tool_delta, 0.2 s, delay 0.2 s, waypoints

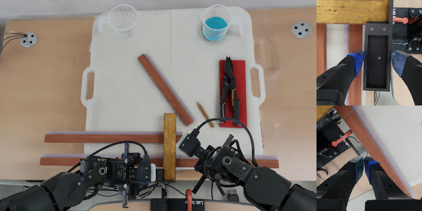R 68 800 65, -15 98 10, 59 0 81, 0. L -94 831 34, 54 84 0, 0 0 -100, 38. Camera 887, -7 96 27, 100 7 0

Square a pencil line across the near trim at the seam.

R505499499500502499500 L501498508500502501462
